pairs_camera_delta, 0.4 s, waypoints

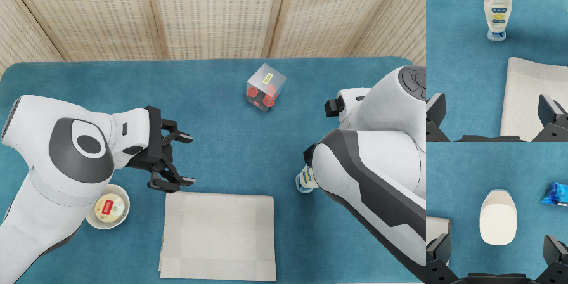R 269 46 694, -2 37 93, 100 -7 5, 85. L -50 39 642, 70 22 68, 8 92 -38, 85. Camera 863, 1 -38 -93

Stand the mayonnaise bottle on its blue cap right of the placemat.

R: position x=+1 y=+1 z=+1 rotation rx=+0.0 ry=+0.2 rz=-0.2 grip=+1 | L: position x=+0 y=+0 z=+0 rotation rx=-0.1 ry=+0.0 rz=+0.0 grip=-1
